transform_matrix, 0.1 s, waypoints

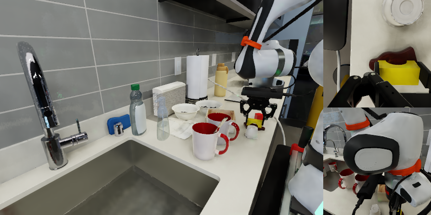R 228 -302 198, 0 0 -100, 99 14 0, 61. Camera 94 462 519, 64 -69 -33, -74 -67 -4
matrix: -0.140 0.990 -0.001 0.228 0.990 0.140 0.002 -0.302 0.002 -0.001 -1.000 0.198; gripper: 0.061

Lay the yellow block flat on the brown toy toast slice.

matrix: -0.146 0.989 0.005 0.228 0.989 0.146 -0.011 -0.301 -0.011 0.003 -1.000 0.199; gripper: 0.020
